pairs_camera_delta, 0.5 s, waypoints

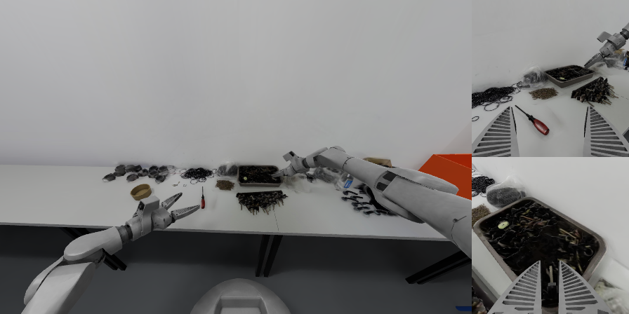R 268 121 901, -44 36 82, 75 -35 56, 28. L -227 211 637, 54 -16 83, 82 30 -48, 119. Base. Camera 672, 0 -84 -54

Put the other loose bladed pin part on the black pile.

R: position x=+19 y=+10 z=-9 rotation rx=-1.5 ry=-2.2 rz=-2.8 grip=+2 | L: position x=+0 y=+0 z=+0 | base forward=+0 left=+0 turn_left=+0.0
